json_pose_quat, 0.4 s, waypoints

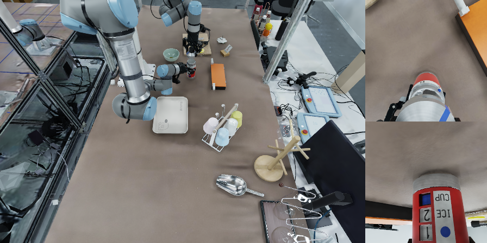R 415 14 86, 61 67 -42, -74 68 1, 68. L 412 12 203, -2 -3 -100, 86 -50 0, 72. Camera 413 -1138 1000, -3 58 -81, 100 6 0
{"right": {"position": [0.415, 0.014, 0.086], "rotation": [0.494, -0.337, 0.771, 0.221], "gripper": 0.068}, "left": {"position": [0.412, 0.012, 0.203], "rotation": [0.010, 0.867, 0.498, -0.016], "gripper": 0.072}}

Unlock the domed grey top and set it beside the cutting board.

{"right": {"position": [0.415, 0.013, 0.083], "rotation": [0.491, -0.339, 0.772, 0.218], "gripper": 0.028}, "left": {"position": [0.420, 0.033, 0.197], "rotation": [0.012, 0.867, 0.498, -0.016], "gripper": 0.032}}
